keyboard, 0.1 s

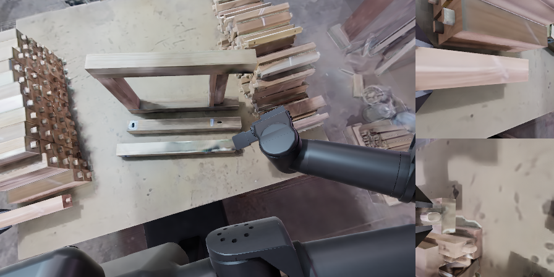R 262 622 188, 46 87 16, -33 0 94, 20. L -679 670 -112, 66 71 25, 30 6 -95, 45. Camera 725, 1 97 25, 100 -1 0

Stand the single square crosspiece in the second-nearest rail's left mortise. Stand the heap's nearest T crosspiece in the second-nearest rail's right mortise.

R> x20 L> r1 s1 x45
